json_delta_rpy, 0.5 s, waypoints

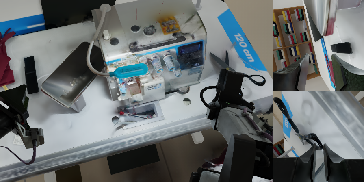R 249 -437 53, 27 -63 -73, -39 62 -68, 14. L 383 152 122, 61 -73 -32, -21 24 -95, 45. Camera -28 -64 779, 45 -13 -88, -27 -96 0

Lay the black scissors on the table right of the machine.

{"right": {"position": {"x": 21.3, "y": 5.3, "z": -15.8}, "rotation": {"roll": 0.2, "pitch": -9.3, "yaw": -0.1}, "grip": 0.00}, "left": {"position": {"x": -0.1, "y": -0.2, "z": -0.1}, "rotation": {"roll": 0.0, "pitch": 0.4, "yaw": -0.3}, "grip": 0.51}}
